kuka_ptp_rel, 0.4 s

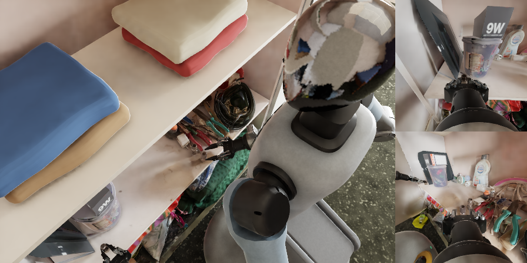R joints -87 55 7 113 11 -7 -10, 325 -41 46, 63 63 -45, 71 -71 0, 48. L joints 97 -70 -62 -99 -25 7 25, 351 490 50, 89 1 -46, 1 -100 0, 22. Camera -46 445 1124, 37 -42 -83, -75 -66 0

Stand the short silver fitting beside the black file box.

R: PTP_REL {A1 2.22, A2 1.49, A3 -1.21, A4 -1.67, A5 -0.55, A6 -0.61, A7 -0.11}
R: GRIP(47.6)
L: PTP_REL {A1 -1.39, A2 -0.03, A3 0.97, A4 2.98, A5 0.55, A6 -2.08, A7 0.01}
L: GRIP(0.0)
